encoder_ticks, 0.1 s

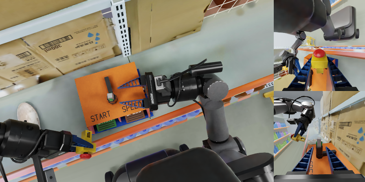R joints -12 -9 -8 -121 -92 80 -146, 328 16 170, 20 98 0, 98 -20 0, 43. L joints -108 98 -103 -113 -24 -78 75, 213 173 172, -41 -61 -68, -4 75 -66, 44. Camera 205 11 846, 18 -6 -98, -33 -94 0
1914,1946,1956,667,1007,2958,391,43,816,3163,877,760,1772,1156,2906,44

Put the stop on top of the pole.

1914,1946,1956,667,1007,2958,391,44,797,3161,872,786,1868,1139,2800,0
